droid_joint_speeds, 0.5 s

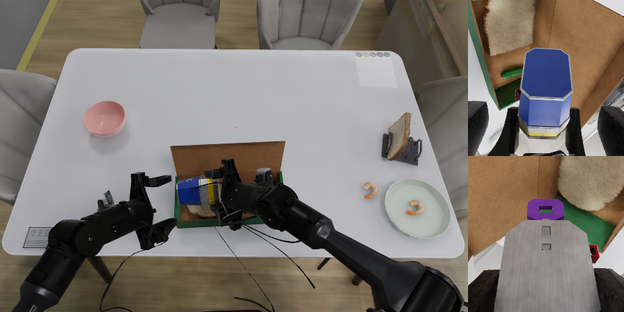R joints 47 89 -68 8 26 112, 301 34 196, 45 57 -69, -80 -10 -60, 62. L joints -19 61 -48 -29 39 -89, 260 131 231, 55 -50 -67, 80 9 59, 79. Camera -3 -5 896, 49 -1 -87, -1 -100 1

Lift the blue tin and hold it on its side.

[0.00, 0.00, 0.01, 0.00, 0.00, 0.01, 0.39, -0.13, 0.26, 0.02, -0.08, -0.31, 0.06, 0.04]
